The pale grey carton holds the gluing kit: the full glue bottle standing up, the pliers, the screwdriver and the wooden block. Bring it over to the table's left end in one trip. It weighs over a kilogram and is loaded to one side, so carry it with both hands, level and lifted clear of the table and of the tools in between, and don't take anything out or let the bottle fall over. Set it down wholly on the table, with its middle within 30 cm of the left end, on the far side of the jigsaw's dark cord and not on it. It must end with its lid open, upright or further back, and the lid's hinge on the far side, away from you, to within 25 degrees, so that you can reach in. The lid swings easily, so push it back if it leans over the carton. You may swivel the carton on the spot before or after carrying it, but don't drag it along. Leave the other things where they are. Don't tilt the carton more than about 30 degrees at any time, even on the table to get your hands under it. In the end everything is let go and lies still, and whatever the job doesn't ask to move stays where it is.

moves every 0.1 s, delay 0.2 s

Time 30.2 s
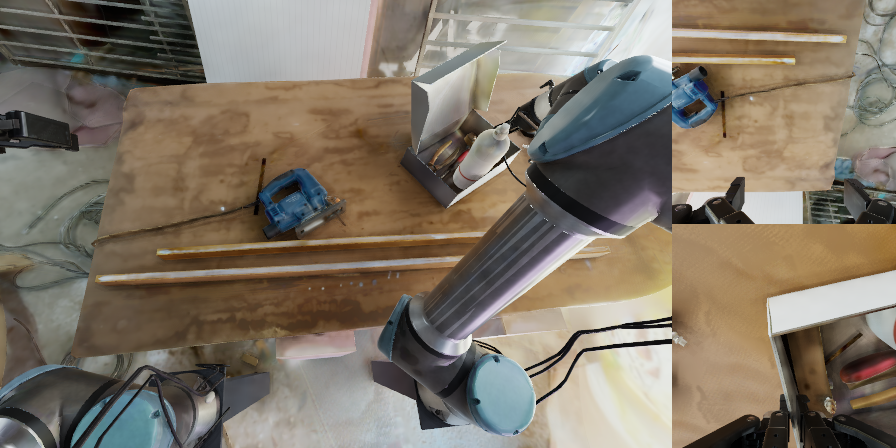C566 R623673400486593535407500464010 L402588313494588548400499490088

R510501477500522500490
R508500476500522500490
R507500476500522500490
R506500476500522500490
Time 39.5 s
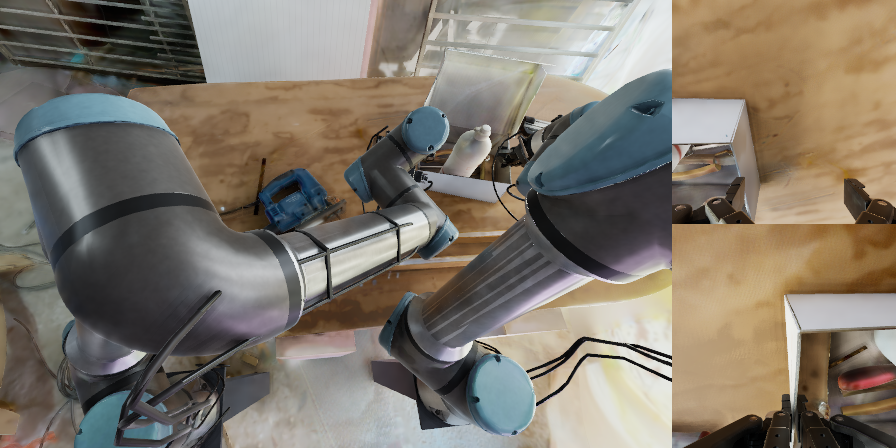C566 R626674375508593537402500521007 L547663375509585552402499518088

R500503499 L522506503
R500503499 L518506503500500500460
R500503499 L519506503500500500474
R500503499 L520506503500500500488
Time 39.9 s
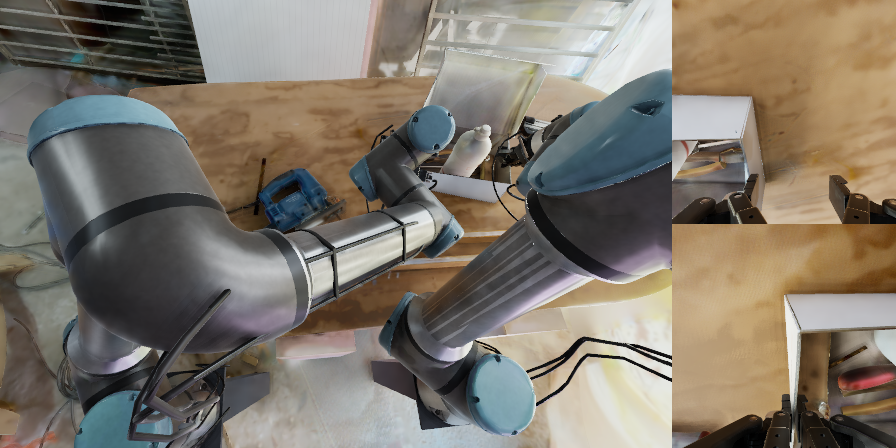C566 R626674375508593537402500521007 L550663375509585552402500518059

R500503499 L522507503500500500492
R500503499 L523507504500500500494
R500503499 L519507503
R500503499 L517509503
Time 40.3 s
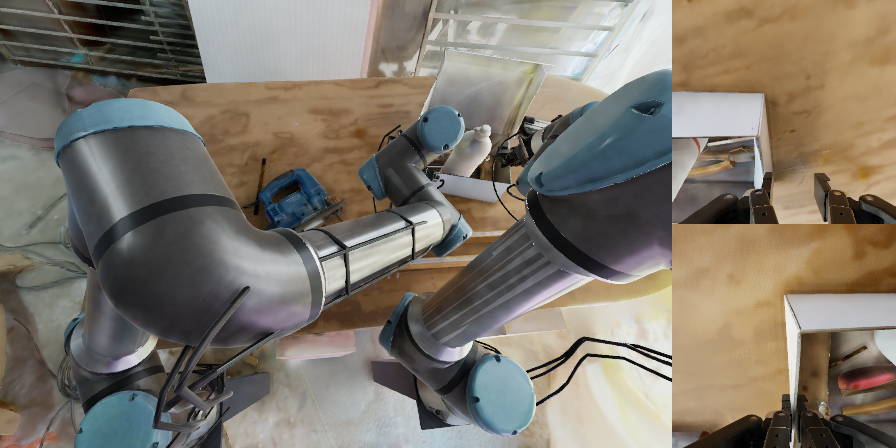C566 R626674375508593537402500521007 L555664376509585552402500518040

R500503499 L514511503
R500503499 L513513503
R500503499 L512514504
R500503499 L511514504
